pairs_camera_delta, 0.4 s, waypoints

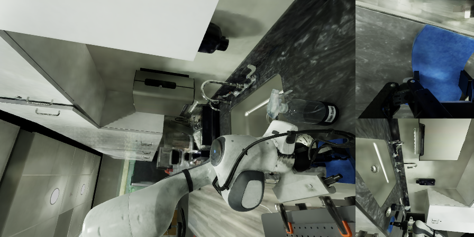R 427 112 464, 98 11 18, -21 53 82, 55. Camera 555, -98 -11 -14

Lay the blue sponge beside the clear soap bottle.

position x=+30 y=-23 z=+0 rotation rx=-0.8 ry=+2.0 rz=-0.2 grip=-41
